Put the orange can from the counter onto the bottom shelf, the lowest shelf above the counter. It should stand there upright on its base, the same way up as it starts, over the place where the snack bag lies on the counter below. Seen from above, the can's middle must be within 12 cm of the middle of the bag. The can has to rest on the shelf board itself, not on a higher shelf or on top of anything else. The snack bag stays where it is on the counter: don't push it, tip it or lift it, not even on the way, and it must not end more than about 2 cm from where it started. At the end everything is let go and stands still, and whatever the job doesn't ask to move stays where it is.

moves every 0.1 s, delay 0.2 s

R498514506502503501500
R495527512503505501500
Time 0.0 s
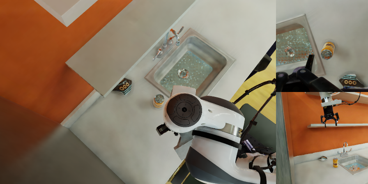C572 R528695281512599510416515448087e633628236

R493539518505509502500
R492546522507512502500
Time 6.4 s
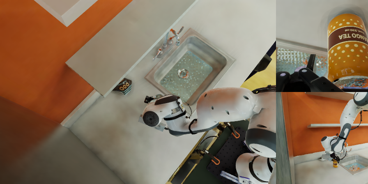C572 R524794330519586547407500537074e591653276

R500499500499500500460
R500500500499500500460
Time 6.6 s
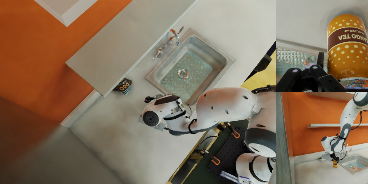C572 R524794330519586547407500537058e591653276

R500500500499500500460
R500500500499500500460
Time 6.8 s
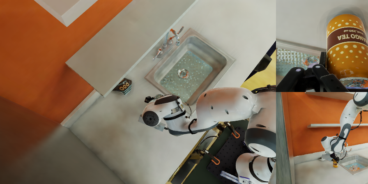C572 R524794330519586547407500537058e591653276

hold
hold
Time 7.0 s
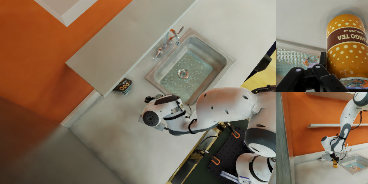C572 R524794331519586547407500537058e591653276

hold
hold
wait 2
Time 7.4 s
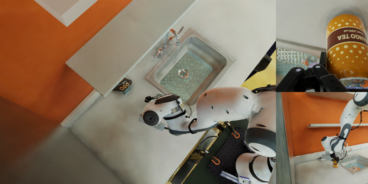C572 R524794331519586547407500537058e591653276

hold
hold
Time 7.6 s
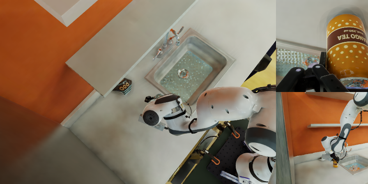C572 R524794331519587547407500537058e591653277

R500486499
R500472499
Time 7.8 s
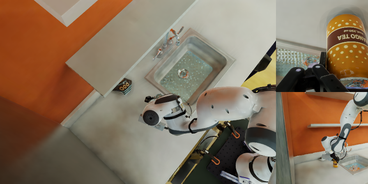C572 R524794331519587546407500537058e591653277

R501449497501498500490
R503428497502496500490
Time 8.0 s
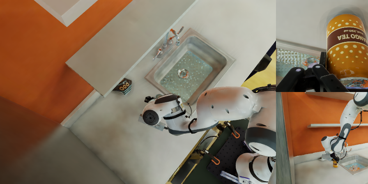C572 R523794330518587545407501537058e592653276

R508415492502493499490
R514432491503494498490
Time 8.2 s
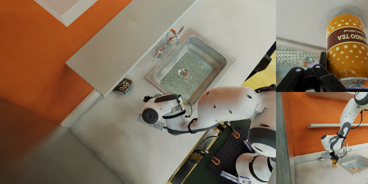C572 R521787330516588544406499535058e594650275

R519432486503493497490
R521432483502490497490
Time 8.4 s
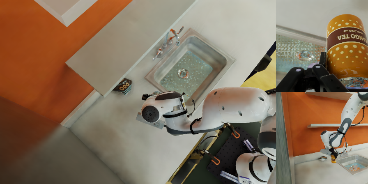C572 R519776330513588545405498531058e598645271

R519425481502487497490
R519417482502485497490
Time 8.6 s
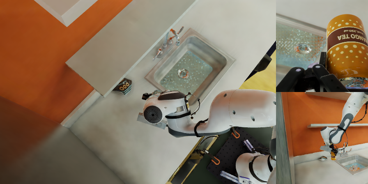C572 R519768327511588546403499526058e603641267

R519413483503483498490
R519413485503482498490
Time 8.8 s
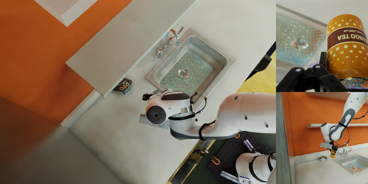C572 R518758325507589546402499518058e608637262

R519415486503481498490
R518417488502481498490
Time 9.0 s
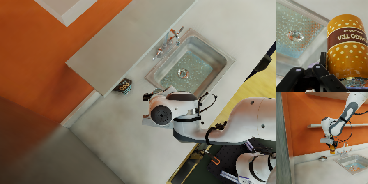C572 R518746323503589546400499508058e615633255

R516418489502480498490
R515419491502480498490
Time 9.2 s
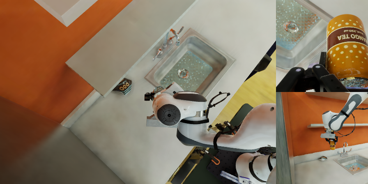C572 R518733321497588547400498497058e621630249

R515420492502480497490
R514420493502480497490
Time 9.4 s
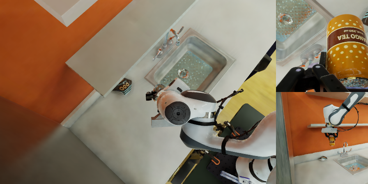C572 R518722320492588546401498486058e627629244

R511420493501480497490
R507419493500481498490
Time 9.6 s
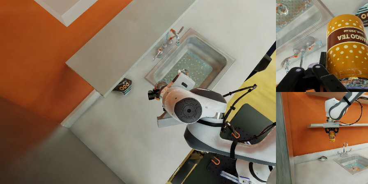C572 R518710320487588546403499475058e632628239

R504420494500482498490
R499421497500483498490
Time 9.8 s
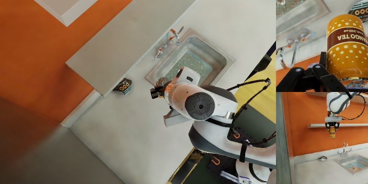C572 R519699319482588544407499464058e636628236

R494423500499483498490
R485426506499484498490
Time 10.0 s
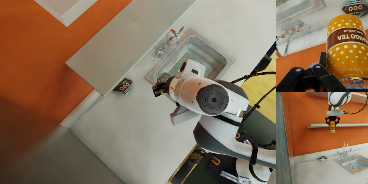C572 R518687319478588543410500455058e638628235

R478430513499486498490
R470445519498489497490
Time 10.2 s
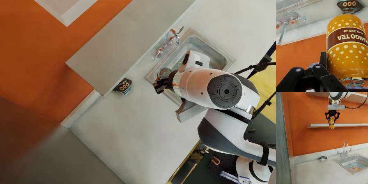C572 R517675319474587541415500447058e639628235

R464460524498492497490
R461471527498495497490
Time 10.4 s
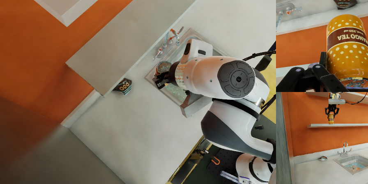C572 R514665320471587540419500442058e636628238

R470483522498497498490
R469489523
